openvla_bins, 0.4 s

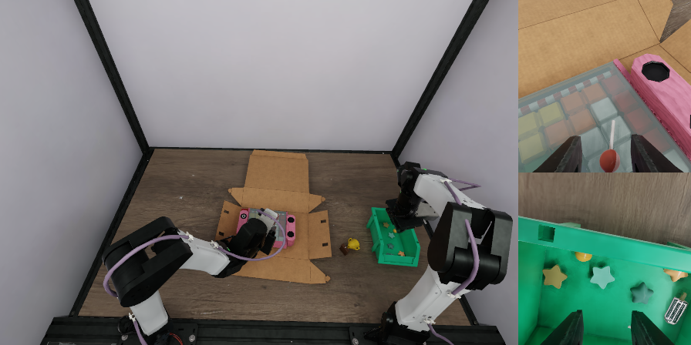R 456 178 833, 19 66 73, 11 72 -68, 27. L 35 182 841, 47 -20 86, 84 42 -36, 28. Camera 804, 1 -68 -73

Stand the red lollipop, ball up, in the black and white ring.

128 128 128 128 128 127 81 128 128 128 128 128 128 82
